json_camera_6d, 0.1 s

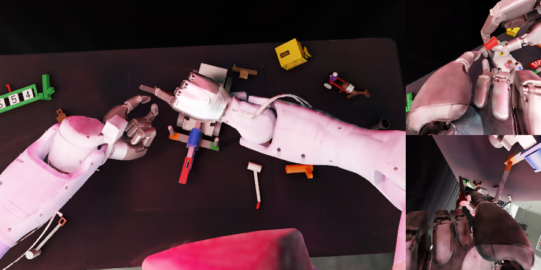R -86 -91 811, -65 -28 71, 49 56 66, 15, tips -48 -77 197, -45 -100 196, -28 -75 101, -8 -76 93, 11 -84 84. L -121 -76 825, 60 -76 24, 47 58 67, 15, tips -45 83 193, -43 105 191, -28 79 97, -7 80 91, 12 87 82. Camera 946, 0 -20 -98
{"right": {"position": [-0.086, -0.091, 0.811], "rotation": [0.585, -0.778, 0.229, 0.492, 0.564, 0.663], "gripper": 0.015, "thumb": [-0.048, -0.077, 0.197], "index": [-0.045, -0.100, 0.196], "middle": [-0.028, -0.075, 0.101], "ring": [-0.008, -0.076, 0.093], "little": [0.011, -0.084, 0.084]}, "left": {"position": [-0.121, -0.076, 0.825], "rotation": [0.646, 0.290, -0.706, 0.472, 0.575, 0.668], "gripper": 0.015, "thumb": [-0.045, 0.083, 0.193], "index": [-0.043, 0.105, 0.191], "middle": [-0.028, 0.079, 0.097], "ring": [-0.007, 0.080, 0.091], "little": [0.012, 0.087, 0.082]}}

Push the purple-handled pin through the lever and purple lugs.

{"right": {"position": [-0.087, -0.102, 0.807], "rotation": [0.585, -0.778, 0.229, 0.492, 0.564, 0.663], "gripper": 0.000, "thumb": [-0.048, -0.077, 0.197], "index": [-0.045, -0.100, 0.196], "middle": [-0.028, -0.075, 0.101], "ring": [-0.008, -0.076, 0.093], "little": [0.011, -0.084, 0.084]}, "left": {"position": [-0.126, -0.071, 0.826], "rotation": [0.680, 0.324, -0.658, 0.427, 0.554, 0.714], "gripper": 0.017, "thumb": [-0.045, 0.084, 0.192], "index": [-0.043, 0.104, 0.190], "middle": [-0.028, 0.079, 0.096], "ring": [-0.007, 0.080, 0.091], "little": [0.012, 0.087, 0.082]}}
